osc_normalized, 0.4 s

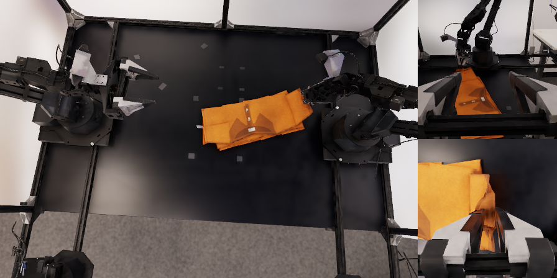R 116 -305 74, 20 32 -93, 34 -91 -24, 11. L -3 173 314, -3 -100 1, -100 3 0, 60. Camera -283 21 928, 26 1 -97, 6 -100 1

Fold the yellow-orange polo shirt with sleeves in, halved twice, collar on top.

[-0.003, -0.005, -0.007, -0.004, 0.002, 0.010, -0.09, 0.000, 0.000, 0.000, 0.000, 0.000, 0.000, -1.00]
